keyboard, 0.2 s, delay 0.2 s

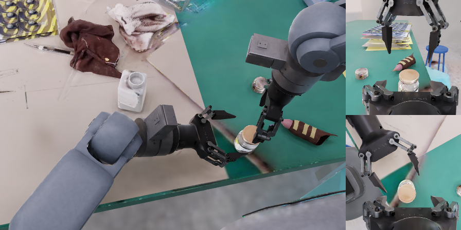R 267 738 377, -2 100 0, 27 0 96, 90. L 241 784 370, 91 34 22, 23 0 -97, 89. Camera 852, 10 88 46, 99 -12 0

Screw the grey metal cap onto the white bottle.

R> d1 s1 q24
